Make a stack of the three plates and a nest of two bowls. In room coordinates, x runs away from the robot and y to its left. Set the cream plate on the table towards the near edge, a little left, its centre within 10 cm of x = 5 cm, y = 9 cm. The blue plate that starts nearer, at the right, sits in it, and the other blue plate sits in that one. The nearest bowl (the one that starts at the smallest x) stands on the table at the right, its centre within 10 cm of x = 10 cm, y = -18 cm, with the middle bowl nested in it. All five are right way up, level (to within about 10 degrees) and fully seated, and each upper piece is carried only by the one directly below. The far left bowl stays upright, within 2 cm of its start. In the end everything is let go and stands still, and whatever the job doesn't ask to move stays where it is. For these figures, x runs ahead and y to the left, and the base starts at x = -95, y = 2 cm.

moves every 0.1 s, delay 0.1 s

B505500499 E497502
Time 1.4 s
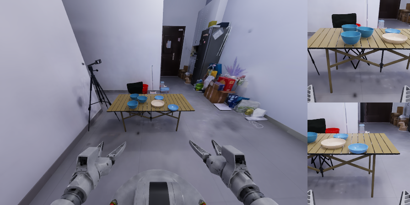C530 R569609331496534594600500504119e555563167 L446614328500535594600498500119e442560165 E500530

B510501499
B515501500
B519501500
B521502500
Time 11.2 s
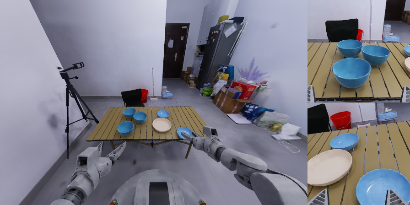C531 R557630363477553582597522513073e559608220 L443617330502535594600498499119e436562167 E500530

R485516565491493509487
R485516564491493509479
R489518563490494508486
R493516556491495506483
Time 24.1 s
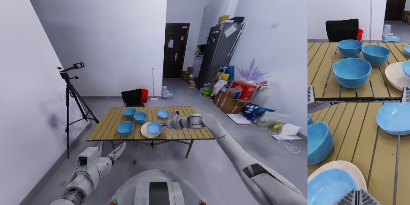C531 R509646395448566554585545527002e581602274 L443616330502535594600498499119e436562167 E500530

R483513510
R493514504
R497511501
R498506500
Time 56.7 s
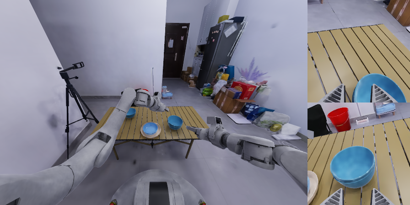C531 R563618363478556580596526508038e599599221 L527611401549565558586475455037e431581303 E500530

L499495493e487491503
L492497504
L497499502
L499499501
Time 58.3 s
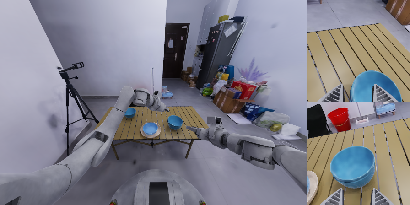C531 R563618363478556580596526508038e599599221 L527610399549565558586475455039e429580303 E500530

done
